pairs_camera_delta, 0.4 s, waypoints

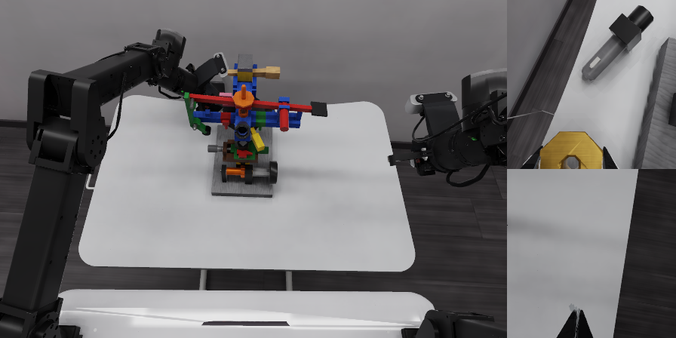R 295 -16 601, -8 11 99, 99 -11 9, 0. L -83 -170 834, 65 19 74, 29 84 -47, 38. Camera 700, 3 -48 -88

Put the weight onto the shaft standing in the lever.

R: position x=+0 y=+0 z=+0 grip=+1 | L: position x=+2 y=-8 z=-8 rotation rx=+0.6 ry=+1.1 rz=+0.1 grip=-38
